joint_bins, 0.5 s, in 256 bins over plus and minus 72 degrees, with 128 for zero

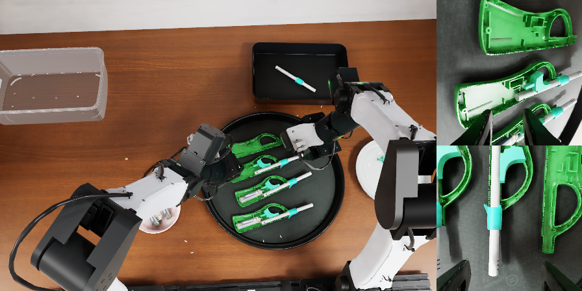R joints -1 112 74 -56 -25 -112, 338 -185 61, -5 42 -91, 95 31 9, 52. L joints -35 101 47 -1 18 -61, 294 -24 53, 26 -58 -77, 25 -73 63, 24. Camera 21 28 897, 37 -1 -93, -4 -100 0

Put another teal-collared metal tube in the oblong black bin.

128 128 129 128 128 127 142 128 128 128 128 128 128 65
